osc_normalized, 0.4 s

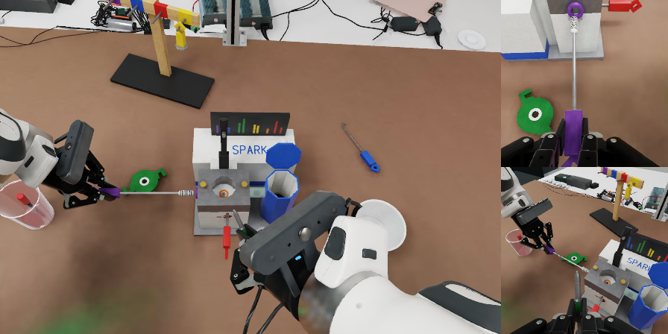R 184 -22 339, 60 45 -67, 60 -80 0, 10. L 347 270 117, -1 -60 -80, -100 1 1, 21. Camera 12 5 848, 49 -5 -87, 1 -100 7

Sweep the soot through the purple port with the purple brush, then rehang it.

[0.000, 0.000, 0.000, 0.000, 0.000, 0.000, 1.00, 0.003, -0.063, -0.002, 0.000, 0.000, 0.000, 1.00]
